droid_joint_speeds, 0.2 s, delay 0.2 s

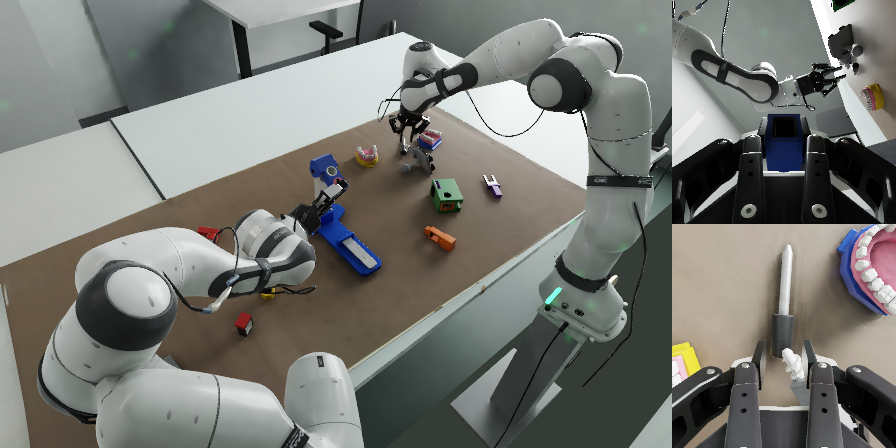R joints 15 23 -16 -104 1 133 42, 675 -411 65, 12 -10 -99, -65 -76 0, 33. L joints 57 51 -87 -138 -101 142 -77, 470 31 194, 22 -97 11, 44 0 -90, 32. Camera -175 522 868, 57 -42 -70, -59 -81 0

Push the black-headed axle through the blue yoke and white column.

[0.00, 0.13, -0.01, 0.03, 0.04, 0.08, 0.07, 0.62, 0.00, 0.00, 0.00, 0.00, 0.00, 0.00, 0.00, 1.00]
